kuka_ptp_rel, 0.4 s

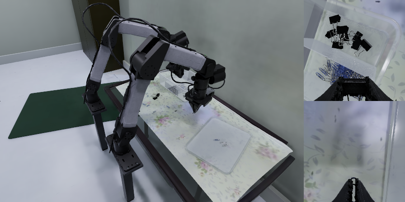R joints -5 109 85 -62 -5 -21, 369 -220 89, 7 8 -99, 26 -96 -6, 6. L joints -22 116 102 -50 3 47, 457 9 145, 38 -22 -90, -88 -37 -29, 23. Camera -153 -679 631, 42 69 -59, 85 -52 0

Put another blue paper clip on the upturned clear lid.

R: PTP_REL {A1 -9.98, A2 8.94, A3 5.89, A4 3.06, A5 1.81, A6 4.28}
R: GRIP(0.0)
L: PTP_REL {A1 0.05, A2 18.79, A3 26.91, A4 -2.53, A5 0.39, A6 1.07}
L: GRIP(0.0)
